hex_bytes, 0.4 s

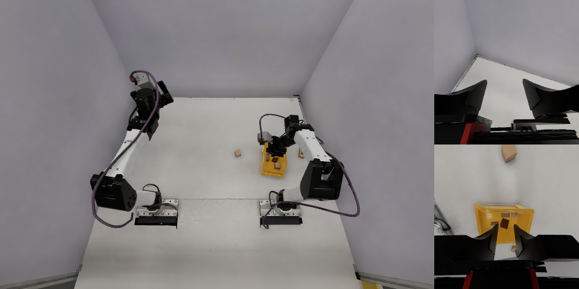R 299 856 435, -43 90 13, 11 -9 99, 40. L -274 626 610, -18 19 96, 94 -24 23, 92. Camera 967, 0 87 49, 100 0 0

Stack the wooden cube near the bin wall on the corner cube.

7847F390085F936855910800800800800800800000
